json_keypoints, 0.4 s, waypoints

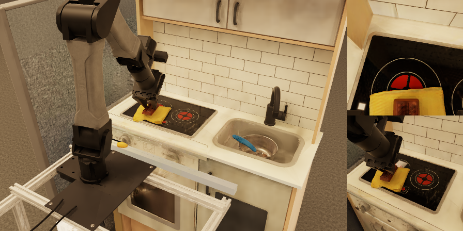R 355 75 102, 59 12 -80, 18 -98 -1, 31. Camera -469 -504 668, 74 44 -51, 51 -86 0
{"arm": {"points": [283.4, 61.0, 197.4, 350.0, 99.8, 102.1, 359.1, 50.1, 101.6]}}

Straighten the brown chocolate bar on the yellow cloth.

{"arm": {"points": [282.0, 58.2, 191.3, 348.0, 95.1, 95.2, 356.9, 48.6, 95.1]}}
